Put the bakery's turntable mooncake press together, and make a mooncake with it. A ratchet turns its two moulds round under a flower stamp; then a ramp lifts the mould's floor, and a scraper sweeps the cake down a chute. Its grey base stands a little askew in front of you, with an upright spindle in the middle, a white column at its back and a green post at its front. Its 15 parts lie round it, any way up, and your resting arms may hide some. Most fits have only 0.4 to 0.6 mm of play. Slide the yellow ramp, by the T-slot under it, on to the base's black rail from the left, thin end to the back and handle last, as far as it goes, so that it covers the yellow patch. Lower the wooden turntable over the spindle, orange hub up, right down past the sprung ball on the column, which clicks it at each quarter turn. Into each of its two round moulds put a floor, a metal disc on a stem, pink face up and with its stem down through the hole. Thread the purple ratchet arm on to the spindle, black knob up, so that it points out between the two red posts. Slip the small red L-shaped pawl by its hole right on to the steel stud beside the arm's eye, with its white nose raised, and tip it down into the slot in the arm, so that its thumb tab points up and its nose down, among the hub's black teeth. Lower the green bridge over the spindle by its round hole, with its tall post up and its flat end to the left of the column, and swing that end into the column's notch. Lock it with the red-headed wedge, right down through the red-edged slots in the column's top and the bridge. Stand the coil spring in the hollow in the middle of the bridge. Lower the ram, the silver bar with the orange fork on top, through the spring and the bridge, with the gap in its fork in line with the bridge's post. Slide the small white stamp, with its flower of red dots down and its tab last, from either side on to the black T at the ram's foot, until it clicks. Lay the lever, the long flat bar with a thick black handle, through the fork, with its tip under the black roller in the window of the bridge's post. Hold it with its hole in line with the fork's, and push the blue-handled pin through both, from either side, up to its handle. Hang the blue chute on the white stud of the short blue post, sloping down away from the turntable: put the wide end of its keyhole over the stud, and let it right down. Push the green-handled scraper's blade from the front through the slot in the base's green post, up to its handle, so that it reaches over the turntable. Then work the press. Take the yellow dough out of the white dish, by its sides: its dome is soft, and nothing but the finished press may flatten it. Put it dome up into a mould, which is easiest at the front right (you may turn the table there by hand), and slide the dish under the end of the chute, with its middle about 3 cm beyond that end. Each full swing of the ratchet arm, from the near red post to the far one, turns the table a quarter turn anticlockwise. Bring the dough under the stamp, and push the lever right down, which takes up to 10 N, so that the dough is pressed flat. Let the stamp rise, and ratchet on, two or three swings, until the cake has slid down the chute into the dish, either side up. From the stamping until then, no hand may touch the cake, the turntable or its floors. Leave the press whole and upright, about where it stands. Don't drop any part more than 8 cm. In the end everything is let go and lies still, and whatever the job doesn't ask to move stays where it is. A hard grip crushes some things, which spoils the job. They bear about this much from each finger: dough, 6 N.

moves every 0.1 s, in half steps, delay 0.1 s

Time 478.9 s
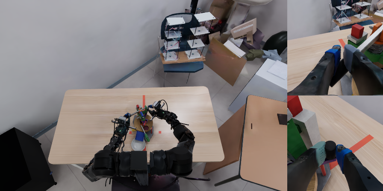C559 R499770395427538558562501578014e550725318 L471761377534514593594499465003e427734283

L499538488486502505500
L501538488486500505500
L501538488486500503500
L501538488486502503500
L501538488486502503500
L499538488486502503500
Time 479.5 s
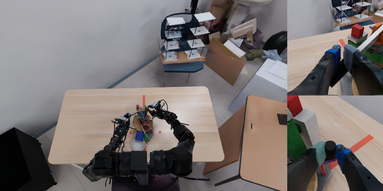C559 R499770395427538558562501578014e550725318 L471761377534513593594500466003e426734283

L495498486486502503500
L491458485486500503500
L494438492494500502500
L500430502
L504442502
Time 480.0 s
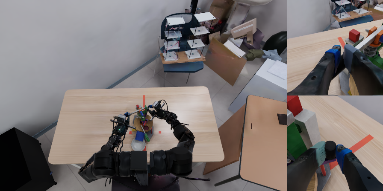C559 R499770395427538558562501578014e550725318 L471754375535520592594498465003e423732282

L504442502
L502460502
L498482502
L494498502
